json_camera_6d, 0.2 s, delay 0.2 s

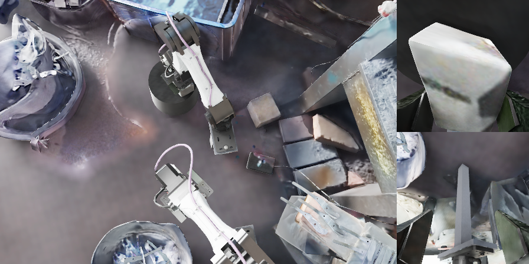R -11 237 1092, 1 20 98, 72 -68 13, 87. L -68 -203 1417, -20 -5 98, 78 -62 12, 70. Camera 1571, 0 -19 -98
{"right": {"position": [-0.011, 0.237, 1.092], "rotation": [-0.691, -0.707, 0.149, 0.723, -0.678, 0.133], "gripper": 0.087}, "left": {"position": [-0.068, -0.203, 1.417], "rotation": [-0.598, -0.785, -0.162, 0.777, -0.617, 0.123], "gripper": 0.070}}

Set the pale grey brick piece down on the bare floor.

{"right": {"position": [-0.011, 0.237, 1.092], "rotation": [-0.691, -0.707, 0.149, 0.723, -0.678, 0.133], "gripper": 0.087}, "left": {"position": [-0.074, -0.213, 1.405], "rotation": [-0.595, -0.783, -0.180, 0.777, -0.618, 0.121], "gripper": 0.029}}
